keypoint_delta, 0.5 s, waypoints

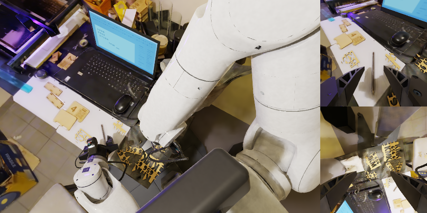R -2 666 106, -1 100 0, -75 -1 -66, 89. L -251 784 108, -19 76 61, 95 0 30, 61. Camera 848, 0 95 32, 100 0 0

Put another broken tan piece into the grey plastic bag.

R493574490490499519515500483 L500500500495500498504500501
